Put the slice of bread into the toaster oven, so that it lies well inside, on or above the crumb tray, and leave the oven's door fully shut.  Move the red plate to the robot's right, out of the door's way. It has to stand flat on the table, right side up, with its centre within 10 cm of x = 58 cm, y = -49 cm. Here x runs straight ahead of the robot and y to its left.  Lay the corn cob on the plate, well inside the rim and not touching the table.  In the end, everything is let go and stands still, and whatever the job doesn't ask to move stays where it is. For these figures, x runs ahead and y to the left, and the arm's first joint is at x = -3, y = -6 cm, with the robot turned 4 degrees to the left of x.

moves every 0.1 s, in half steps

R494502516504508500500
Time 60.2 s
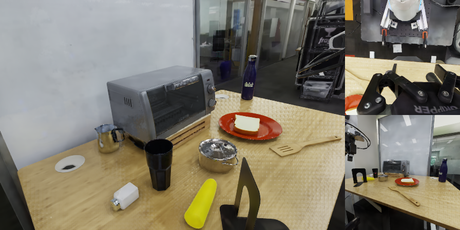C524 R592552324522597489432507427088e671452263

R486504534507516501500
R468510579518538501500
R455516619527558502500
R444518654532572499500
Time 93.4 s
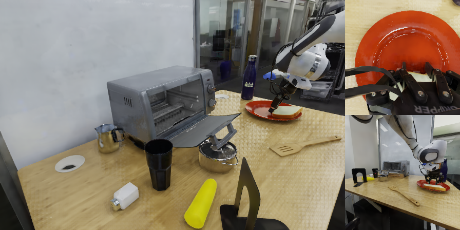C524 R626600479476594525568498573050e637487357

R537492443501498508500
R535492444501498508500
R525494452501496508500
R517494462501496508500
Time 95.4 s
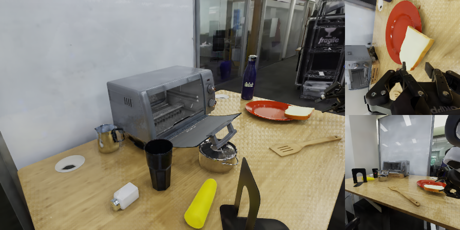C524 R658584447426559533558580485050e664471343

R482540510493524534500
R476538521498516525500
R481520526501510517500
R492504527504508514500
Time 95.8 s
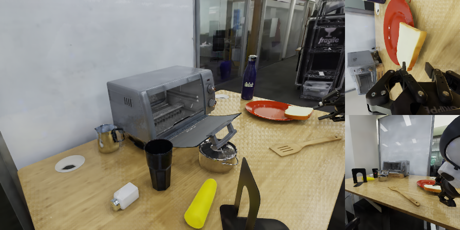C524 R655591446424554535549584476050e665473345

R499492529505506511500
R503488527506504508500
R503488527508504508500
R503488527508504508500
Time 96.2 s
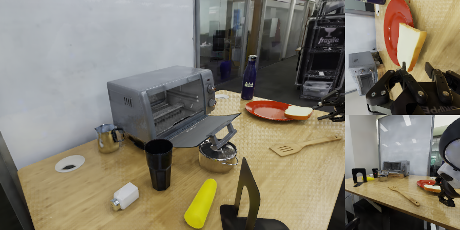C524 R654590447423553536547585476050e665474345

R504490524508502508500
R503496518505500507500
R503500512
R501504506
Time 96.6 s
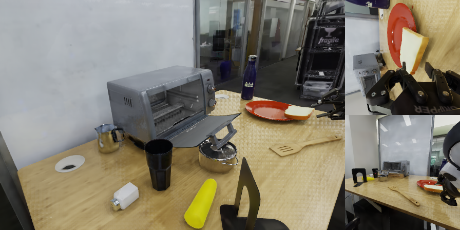C524 R655589449422550538544587477050e667475346

R499504503
hold
hold
R499496498
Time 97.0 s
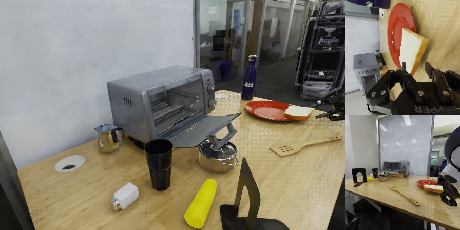C524 R655590450422550538544587478050e667476346

R499498498
R498498496
R498498496
R498498496
R498498496
R498498496
R498498496
R498498496
R498498496
R498498496
R498498496
R493504499499498498500
R487512501499496498500
R477518508499494498500
R469526513499492498500
R464528518499494498500
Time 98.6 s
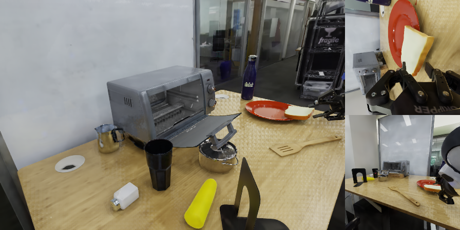C524 R651590450421549536544587479050e666476347

R464528522
R473526524
R485524526
R498522525501502497460
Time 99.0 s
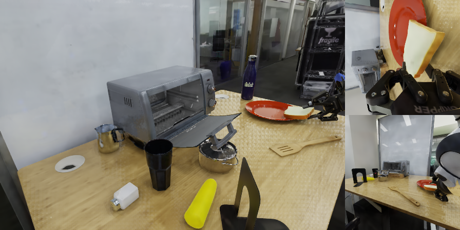C524 R645591450420549534545587480049e664477348

R504518524501504497460
R508514525502504499460
R508512523503504503462
R509508522504504505471
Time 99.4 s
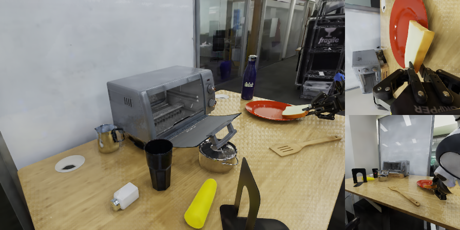C524 R645591451420548534544588480015e664477348

R509506520505502507481
R509498516507502510488
R509492516507502512489
R507470512510502518489
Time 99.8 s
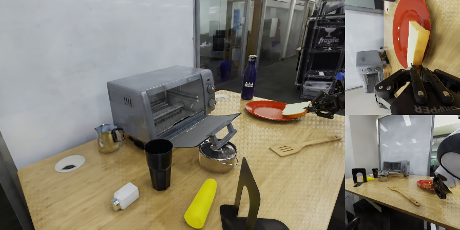C524 R645588452418544536540590481010e665477348

R504448509512500523490
R494422502511500521490
R487404495510502518490
R483410492507502512490
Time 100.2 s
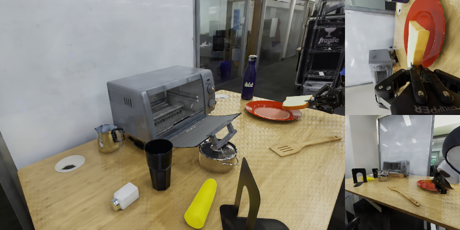C524 R644579452414534538531594487010e667475346

R480422484503502507490
R487452484
R494474485498502505490
R500492489495504504490
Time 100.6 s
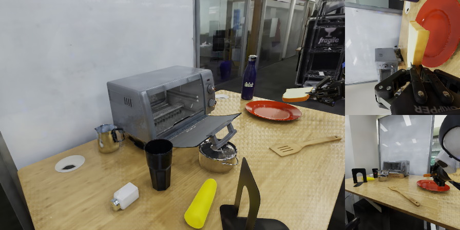C524 R642571451413532538530595489010e666471342

R501500493495504504490
R502500495495504504490
R503498497
R504496498
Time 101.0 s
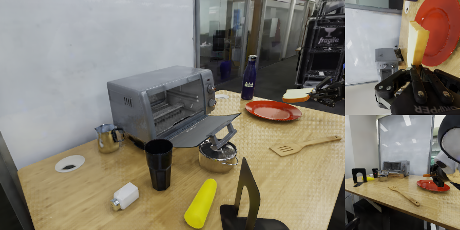C524 R642571450413532538529595487010e666470342

R502496499
R500496500
hold
hold
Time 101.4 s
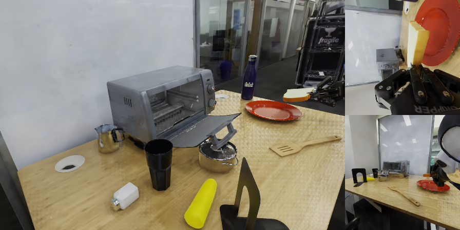C524 R642571450413531539528595487010e666470341

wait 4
R485496491
R467492484
R424478461
R388466441
